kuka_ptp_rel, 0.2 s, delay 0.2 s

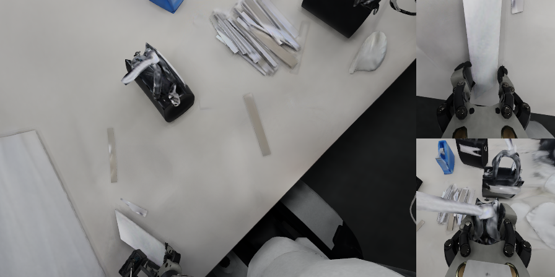R joints -116 -20 123 -69 -21 -34 17, 428 -674 222, 88 6 -48, 6 -100 0, 49. L joints 118 -80 -78 -129 90 25 -68, 239 238 36, 39 10 -91, 18 -98 -3, 53. Camera 350 -67 853, 5 -5 -100, -70 -71 0

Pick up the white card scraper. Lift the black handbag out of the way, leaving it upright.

R: PTP_REL {A1 0.02, A2 -0.04, A3 0.02, A4 -0.04, A5 0.00, A6 0.10, A7 0.02}
R: GRIP(43.6)
L: PTP_REL {A1 0.12, A2 -0.09, A3 -0.04, A4 -0.02, A5 -0.06, A6 0.04, A7 0.12}
L: GRIP(46.4)
